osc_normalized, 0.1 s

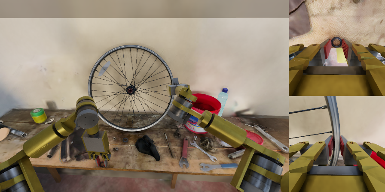R 786 -161 269, 93 -4 -37, 0 -99 11, 16. L 458 211 15, 1 0 -100, -7 -100 0, 28. Base. Camera 55 -1 641, 86 1 -52, 1 -100 0

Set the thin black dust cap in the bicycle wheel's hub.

[0.000, 0.000, 0.000, 0.000, 0.000, 0.000, 0.76, 0.000, 0.000, 0.000, 0.000, 0.000, 0.000, 0.45, 0.000, 0.000, 0.000]
